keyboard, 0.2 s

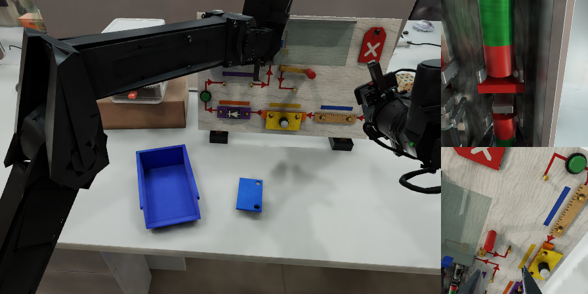R 260 262 427, -1 27 96, 46 85 -24, 30. L 83 208 595, 8 26 96, 3 -97 26, 16. Camera 483, 1 67 74, 100 -1 0

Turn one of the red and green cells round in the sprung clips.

R> x1 L> a1 r3 s10 x10
